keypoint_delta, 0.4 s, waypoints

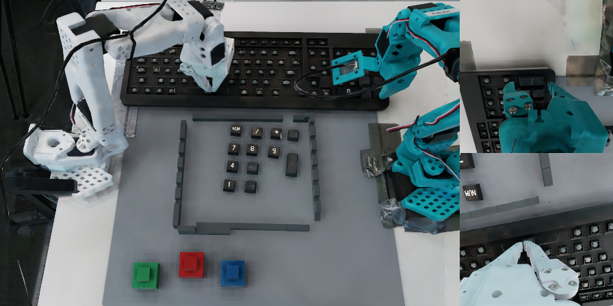R -53 557 381, 0 100 0, -97 0 23, 0. L 229 541 368, 2 100 1, -4 1 -100, 43. Camera 582, -1 91 42, 100 1 0

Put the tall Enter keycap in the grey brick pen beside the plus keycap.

R500506500500500500500500500 L501511498499500498499499507
